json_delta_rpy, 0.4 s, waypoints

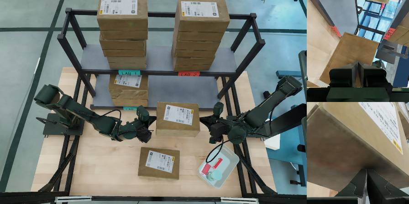R -34 -194 220, 41 82 -41, 68 2 73, 0. L -29 20 214, 51 -81 -28, 38 -9 92, 0. Camera -331 45 1028, 43 -2 -90, 0 -100 3

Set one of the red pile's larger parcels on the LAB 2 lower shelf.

{"right": {"position": {"x": 21.6, "y": -7.7, "z": -10.3}, "rotation": {"roll": 0.3, "pitch": 0.3, "yaw": -0.7}}, "left": {"position": {"x": 19.8, "y": -10.5, "z": -10.1}, "rotation": {"roll": 0.1, "pitch": 0.4, "yaw": 1.1}}}
